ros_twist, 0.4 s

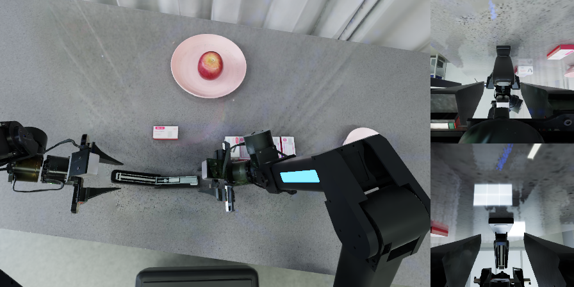R 290 -2 30, -4 82 -57, -100 -4 1, 53. L 283 197 96, 2 -86 -50, 100 3 -1, 55. Camera 150 7 715, 33 -6 -94, 0 -100 6

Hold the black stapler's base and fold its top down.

right_twist: {linear: {x: 0.000, y: 0.020, z: -0.025}, angular: {x: -0.01, y: 0.00, z: -0.01}}
right_gripper: {position: 0.049}
left_twist: {linear: {x: 0.002, y: -0.019, z: -0.037}, angular: {x: 0.00, y: -0.02, z: -0.01}}
left_gripper: {position: 0.050}
